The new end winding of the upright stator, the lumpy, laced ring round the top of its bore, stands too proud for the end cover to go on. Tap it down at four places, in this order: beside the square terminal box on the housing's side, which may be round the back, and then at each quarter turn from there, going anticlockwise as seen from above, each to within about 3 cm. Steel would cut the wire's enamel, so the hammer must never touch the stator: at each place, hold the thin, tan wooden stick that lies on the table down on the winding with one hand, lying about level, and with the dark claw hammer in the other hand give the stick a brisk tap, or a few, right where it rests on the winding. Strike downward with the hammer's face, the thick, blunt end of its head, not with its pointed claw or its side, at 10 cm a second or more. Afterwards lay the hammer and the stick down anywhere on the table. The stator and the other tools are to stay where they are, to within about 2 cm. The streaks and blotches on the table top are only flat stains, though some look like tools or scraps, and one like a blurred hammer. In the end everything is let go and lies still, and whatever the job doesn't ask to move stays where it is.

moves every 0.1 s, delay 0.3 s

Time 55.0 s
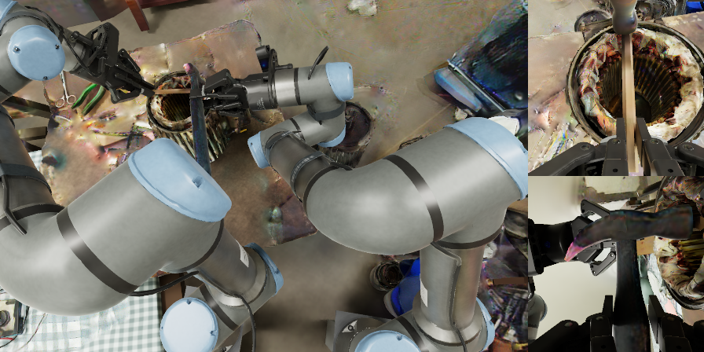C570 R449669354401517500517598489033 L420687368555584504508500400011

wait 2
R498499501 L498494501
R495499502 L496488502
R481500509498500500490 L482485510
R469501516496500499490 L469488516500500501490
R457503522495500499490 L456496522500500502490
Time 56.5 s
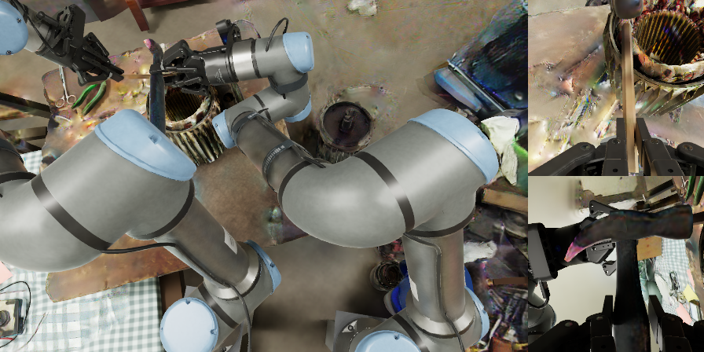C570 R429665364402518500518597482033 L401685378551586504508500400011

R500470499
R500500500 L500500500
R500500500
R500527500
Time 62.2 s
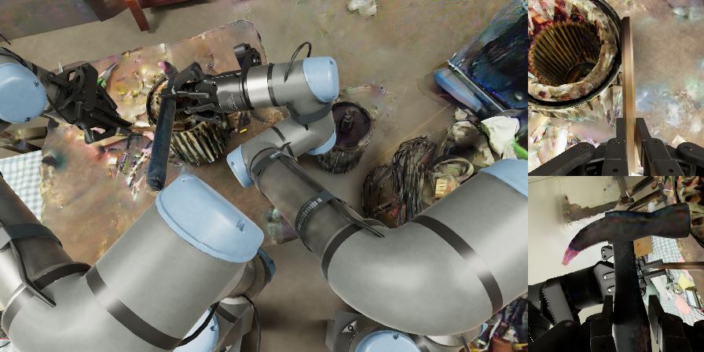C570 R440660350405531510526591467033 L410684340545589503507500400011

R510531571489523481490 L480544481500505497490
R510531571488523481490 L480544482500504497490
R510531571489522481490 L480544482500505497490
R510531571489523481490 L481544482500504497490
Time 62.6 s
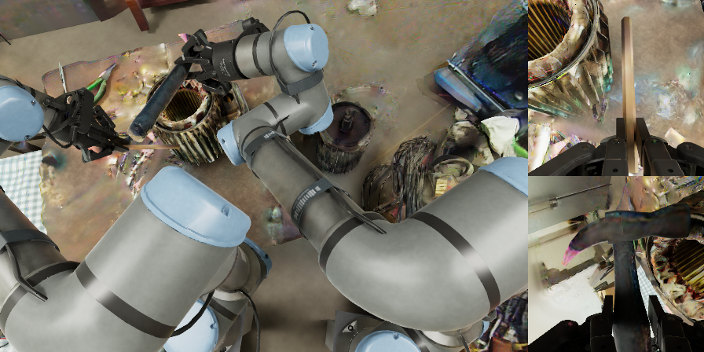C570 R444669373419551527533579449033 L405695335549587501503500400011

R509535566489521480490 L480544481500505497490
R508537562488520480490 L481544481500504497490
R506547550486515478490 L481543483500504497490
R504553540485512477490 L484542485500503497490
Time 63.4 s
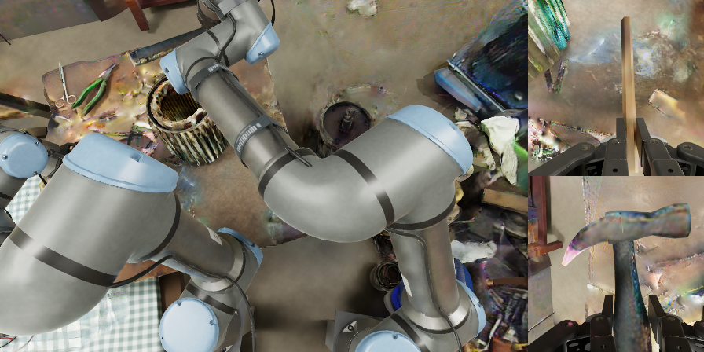C570 R449700417478593530534536413033 L392728322555583495492500400011

R498565506487500482490 L499522499
R498559505490499486490 L499518499
R499547502494500493490 L499512500
R499538501498500496490 L499510500
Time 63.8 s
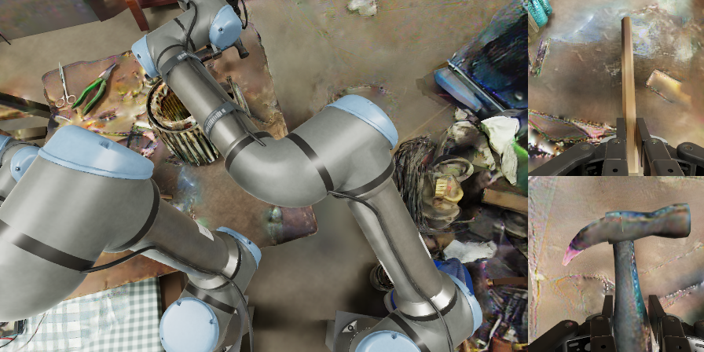C570 R448725421507599510541506409033 L391738320556583495490500400011

R501525499 L499506500
R501519499 L499505499
R500510500 L499502499
R500506500
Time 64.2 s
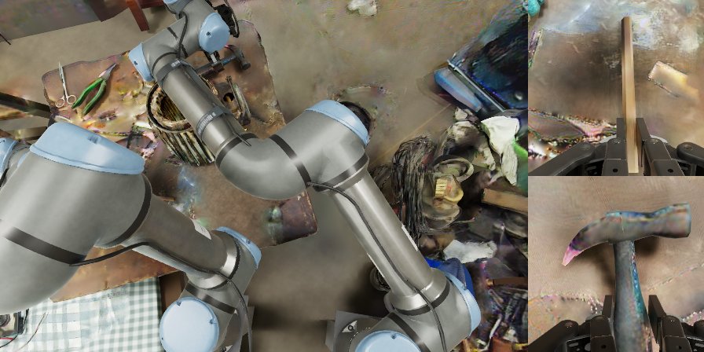C570 R448740421513599505541499409033 L391742321556583495490500400011

R500503500
R500502499
hold
hold
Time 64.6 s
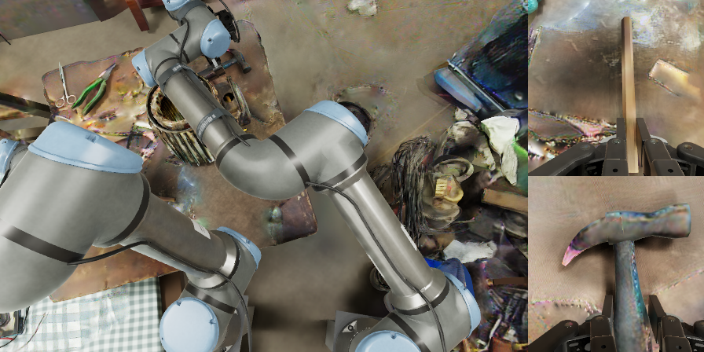C570 R448743421513599505541499409033 L391743320556583495490500400011

R500502500499500500537 L500501500500500500539
R500503500499500500537 L500502500500500500539
R500503500500500500537 L500502500500500500539
R502502499500500499529 L500501500500500500529
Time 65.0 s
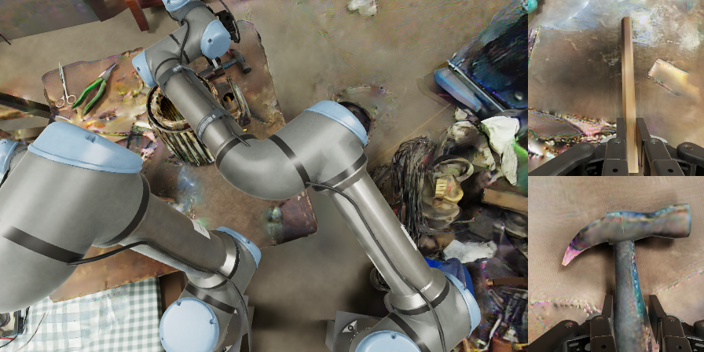C570 R448743421513599505541499409033 L391743320556583495490500400011

R502498500500500499516 L500497500500500500516
R500491500 L500494500
R500482500 L500482500
R500472499 L499471501
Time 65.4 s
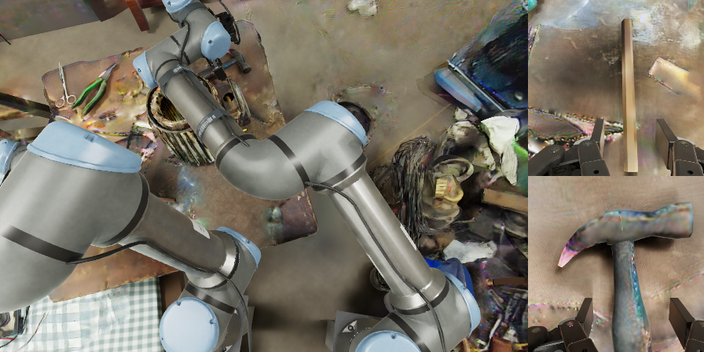C570 R448744421514599505541499409069 L391743320556583495490500400048

R500456500 L499457501
R500450500 L499452501
R500455500 L499457501
R500463500 L499465501
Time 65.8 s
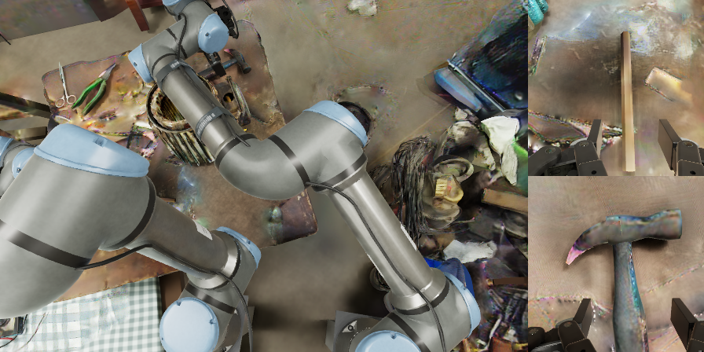C570 R448735421514599504541498409070 L391735320556582494490500400050

R501478500 L500479500
R500486500 L500487500
R501496500 L500495500
R500498500 L499497501
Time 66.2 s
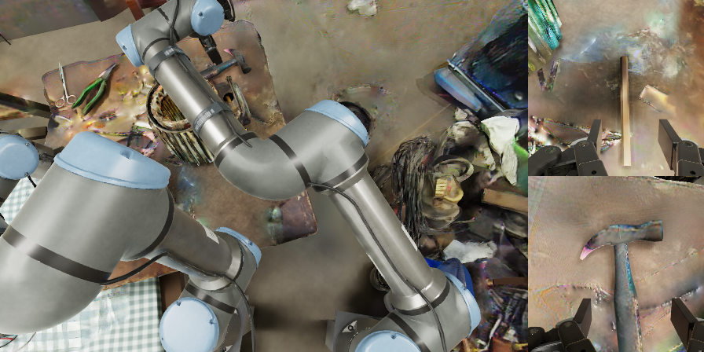C570 R448721421514599505541498409070 L391721320556582494490500400050

L499498501
hold
hold
hold
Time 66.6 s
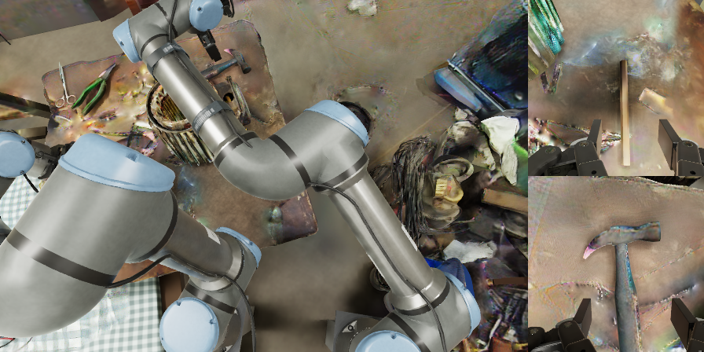C570 R448720421514599505541499409070 L391720320556582494490500400050

hold
hold
hold
hold
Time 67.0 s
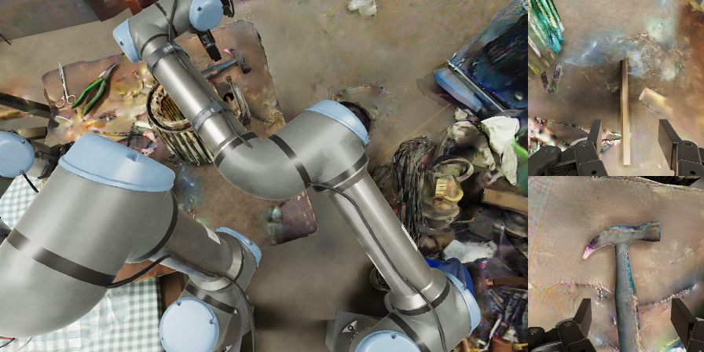C570 R448720421514599505541498409070 L391720320556583495490500400050

hold
hold
hold
hold
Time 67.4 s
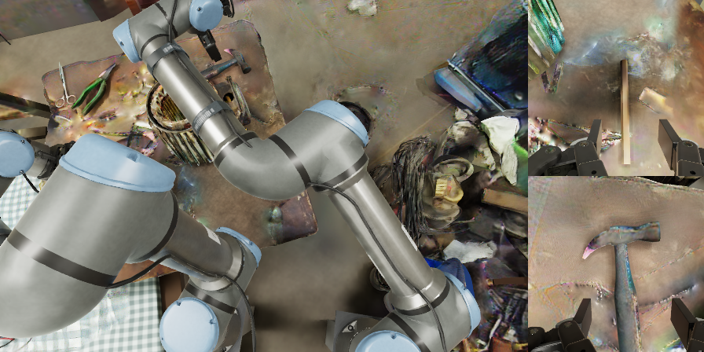C570 R448720421514599504541498409070 L391720320556583495490500400050

hold
hold
hold
hold
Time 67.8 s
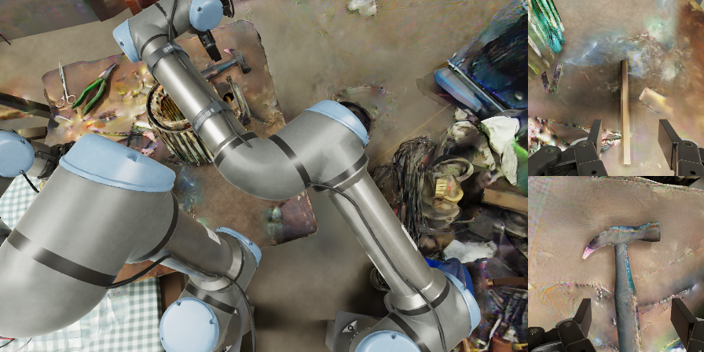C570 R448720421514599504541498409070 L391720320556583495490500400050

done
